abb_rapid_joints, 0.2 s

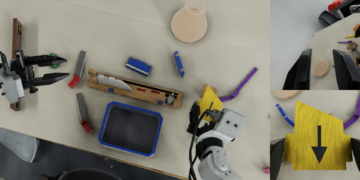R joints -6 -51 1 -34 93 34 -43, 302 -185 87, 84 8 -54, -13 -93 -33, 73. L joints -24 64 11 -4 -50 -13 -62, 279 141 278, 32 -95 -1, -74 -24 -63, 23. Camera 102 -44 918, 25 6 -97, 22 -98 0
T_ROB_R: MoveAbsJ [-5.5,-51.4,1.3,-33.7,93.0,33.7,-42.9], vmax, fine, tool0;
T_ROB_R: g_MoveTo 72.9;
T_ROB_L: MoveAbsJ [-23.8,64.4,10.6,-3.7,-49.8,-13.1,-61.9], vmax, fine, tool0;
T_ROB_L: g_MoveTo 23.4;

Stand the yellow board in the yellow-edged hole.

T_ROB_R: MoveAbsJ [-5.5,-52.8,-0.9,-39.7,90.6,33.8,-27.8], vmax, fine, tool0;
T_ROB_R: g_MoveTo 31.9;
T_ROB_L: MoveAbsJ [-43.6,61.0,1.1,7.0,-44.1,-22.9,-74.7], vmax, fine, tool0;
T_ROB_L: g_MoveTo 23.1;
